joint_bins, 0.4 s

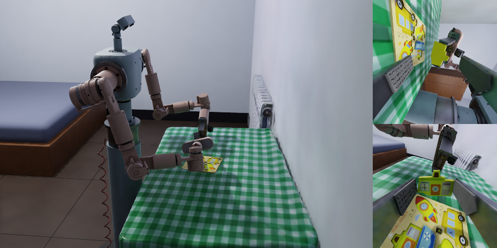R joints -72 84 69 -76 84 73 -98, 397 39 104, -1 96 -29, 97 8 23, 63. L joints -103 -95 87 -88 -74 96 -12, 401 113 104, -2 -98 -19, 4 -19 98, 82. Camera 518 -1776 869, -10 93 -34, 99 10 0

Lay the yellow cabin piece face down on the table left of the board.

125 134 135 145 143 131 121 181 129 126 124 138 118 126 142 254
